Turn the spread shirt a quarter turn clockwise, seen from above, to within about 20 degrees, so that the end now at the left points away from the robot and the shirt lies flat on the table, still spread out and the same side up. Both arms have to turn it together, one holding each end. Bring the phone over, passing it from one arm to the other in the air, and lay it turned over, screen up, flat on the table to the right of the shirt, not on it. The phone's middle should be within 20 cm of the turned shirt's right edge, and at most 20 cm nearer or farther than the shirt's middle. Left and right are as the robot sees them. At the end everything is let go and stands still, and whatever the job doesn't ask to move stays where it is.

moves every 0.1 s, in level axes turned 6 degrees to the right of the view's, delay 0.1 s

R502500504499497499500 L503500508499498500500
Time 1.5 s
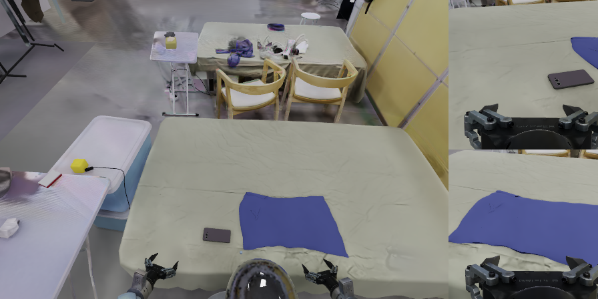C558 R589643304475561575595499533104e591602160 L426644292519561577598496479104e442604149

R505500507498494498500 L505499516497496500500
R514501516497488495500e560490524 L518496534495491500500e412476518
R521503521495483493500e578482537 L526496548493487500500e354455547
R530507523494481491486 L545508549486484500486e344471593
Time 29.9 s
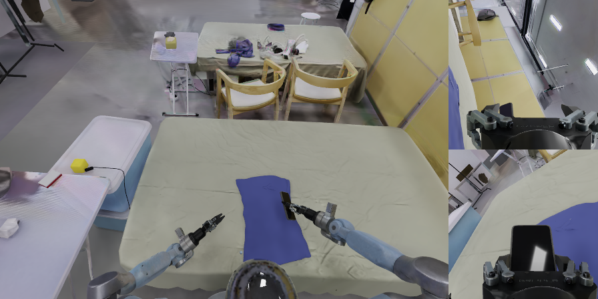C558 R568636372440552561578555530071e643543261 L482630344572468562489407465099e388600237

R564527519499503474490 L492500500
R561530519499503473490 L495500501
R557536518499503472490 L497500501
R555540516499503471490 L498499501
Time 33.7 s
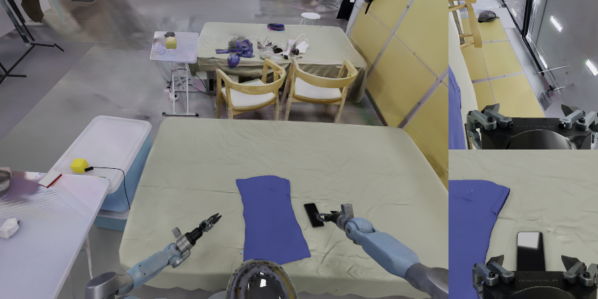C558 R615651371485577561597500524092e646542252 L480630344572468562489407465099e387599237

hold
hold
hold
hold
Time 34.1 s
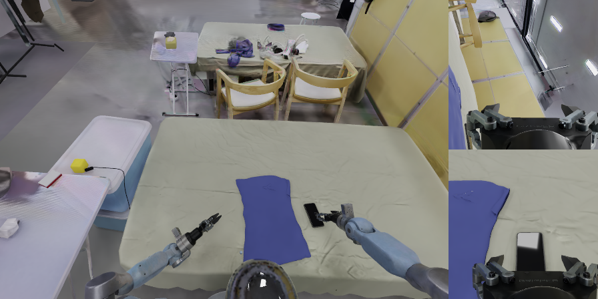C558 R615651371485577562597500524092e646542252 L480630344572468562489407465099e387599237

hold
hold
hold
hold
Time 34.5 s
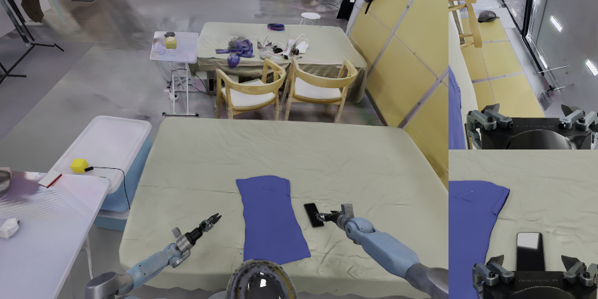C558 R615651371485577562597500524092e646542252 L480630344572468562489407465099e387599237

hold
hold
hold
hold
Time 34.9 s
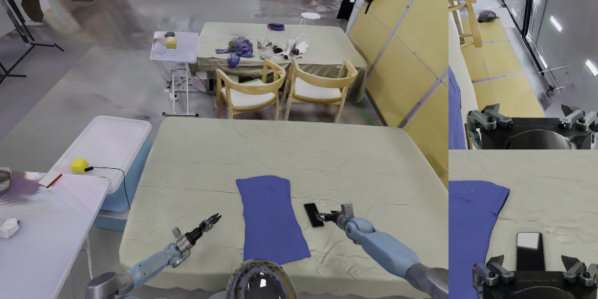C558 R615651371485577562597500524092e646542252 L480630344572468562489407465099e387599237

done
